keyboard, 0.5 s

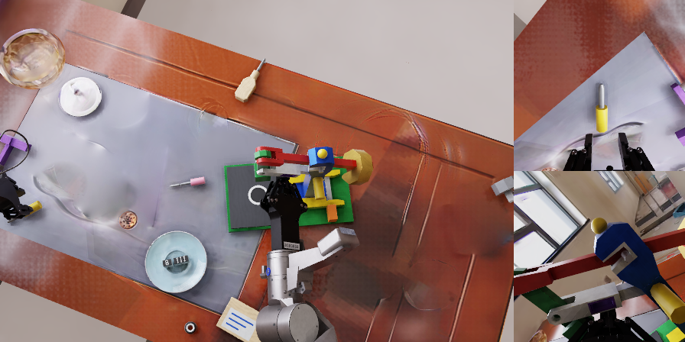R 45 941 302, -2 0 100, 73 68 2, 0. L -444 1039 277, 12 99 7, -48 0 88, 31. Camera 1093, 0 95 31, 100 0 0

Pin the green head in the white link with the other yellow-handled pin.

L> d6 f30 w1
